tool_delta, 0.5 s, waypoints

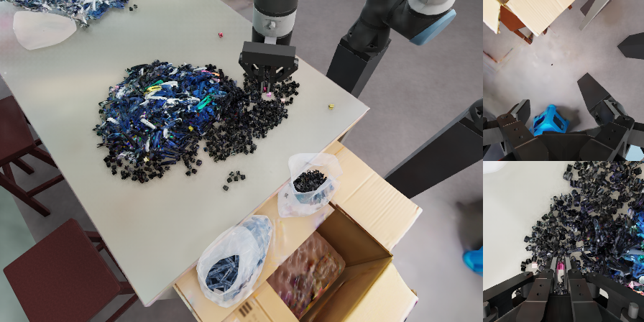R 57 463 435, 0 100 0, -99 0 15, 8. L 566 268 283, 1 100 1, 3 -1 100, 85. Camera 552, 0 89 45, 100 0 0

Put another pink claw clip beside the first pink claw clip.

R350618536501500536492 L500500500
